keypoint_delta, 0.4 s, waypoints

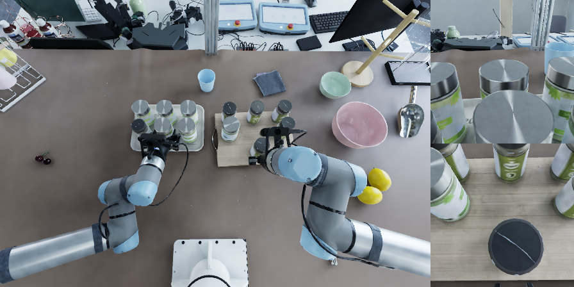R 183 707 198, -2 95 30, 100 1 4, 31. L -192 755 329, 6 47 88, 100 0 -7, 74. Camera 814, 1 94 34, 100 -1 0

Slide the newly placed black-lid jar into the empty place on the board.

R500560529506499501497499500 L497455470497505497507505498
